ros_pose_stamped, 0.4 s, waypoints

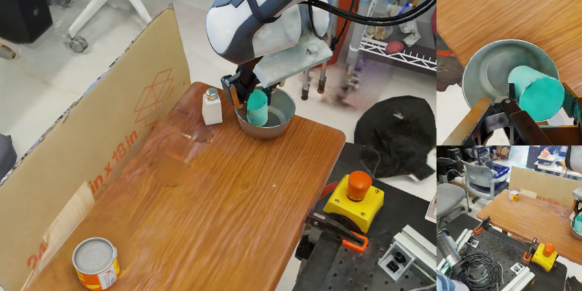R 556 -264 68, 1 0 -100, 43 90 1, 52. Camera 232 411 798, 34 -57 -75, -86 -51 0
pose: {position: {x: 0.5559, y: -0.2640, z: 0.0685}, orientation: {x: 0.222, y: 0.975, z: 0.002, w: 0.005}}
gripper: {position: 0.0524}

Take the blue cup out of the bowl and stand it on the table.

pose: {position: {x: 0.5840, y: -0.1999, z: 0.1338}, orientation: {x: 0.395, y: 0.919, z: -0.001, w: 0.000}}
gripper: {position: 0.0125}
